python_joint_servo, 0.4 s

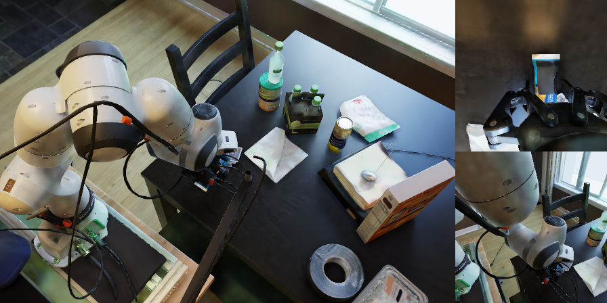R joints -72 27 33 -146 -56 163 14, 370 -192 13, 1 1 -100, 0 100 1, 66. Camera -122 -636 1171, 44 33 -84, 60 -80 0
arm.servo_j([-1.255, 0.469, 0.584, -2.552, -0.980, 2.843, 0.251])
arm.gripper.move(0.066)

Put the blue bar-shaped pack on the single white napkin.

arm.servo_j([-1.249, 0.464, 0.583, -2.553, -0.986, 2.835, 0.262])
arm.gripper.move(0.026)
